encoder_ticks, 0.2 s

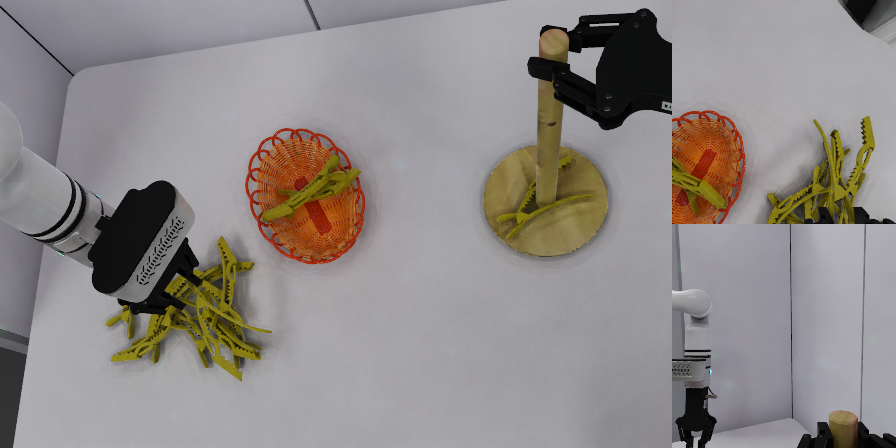R joints 35 112 -62 -52 -82 -79 88, 467 -46 322, 39 91 -9, 92 -40 0, 22. L joints -42 -77 113 53 103 86 -67, 349 330 119, -8 -13 -99, -84 54 0, 23. Camera 144 -12 863, 33 22 -92, 2 -97 -22
2444,3327,1337,1458,1120,1150,3053,22,1574,1167,3335,2651,3224,3028,1281,23

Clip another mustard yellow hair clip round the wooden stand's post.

2444,3327,1337,1458,1120,1150,3053,0,1581,1142,3330,2703,3234,3004,1173,10
